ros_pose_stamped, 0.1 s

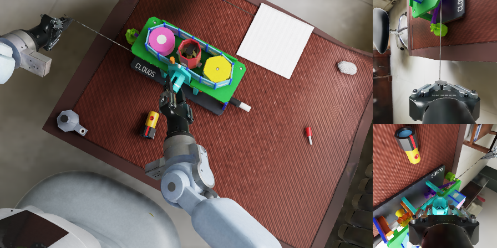R 477 -25 123, 73 47 -50, 2 71 71, 37. L 515 304 89, 71 -3 -70, -70 3 -71, 2. Camera 266 -169 1118, 13 7 -99, 45 -89 0
right_pose: {position: {x: 0.4772, y: -0.0246, z: 0.1233}, orientation: {x: 0.160, y: 0.851, z: 0.347, w: 0.361}}
right_gripper: {position: 0.0369}
left_pose: {position: {x: 0.5154, y: 0.3037, z: 0.0886}, orientation: {x: -0.639, y: 0.665, z: -0.278, w: 0.268}}
left_gripper: {position: 0.0021}

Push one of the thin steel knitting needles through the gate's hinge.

right_pose: {position: {x: 0.4775, y: -0.0248, z: 0.1231}, orientation: {x: 0.161, y: 0.851, z: 0.347, w: 0.361}}
right_gripper: {position: 0.0000}
left_pose: {position: {x: 0.5152, y: 0.2964, z: 0.0887}, orientation: {x: -0.640, y: 0.665, z: -0.278, w: 0.267}}
left_gripper: {position: 0.0000}
